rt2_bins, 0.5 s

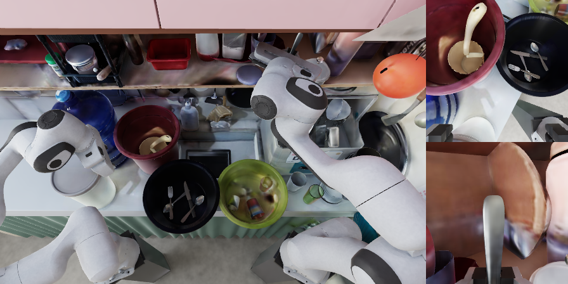R 491 -254 710, 89 -43 -17, -45 -89 -12, 10. L 288 377 406, 10 -18 -98, -86 -50 0, 78. Camera -135 -12 1233, 51 0 -86, 0 -100 0

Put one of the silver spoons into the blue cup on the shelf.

0 128 129 127 126 131 128 238 128 128 128 128 128 128 0
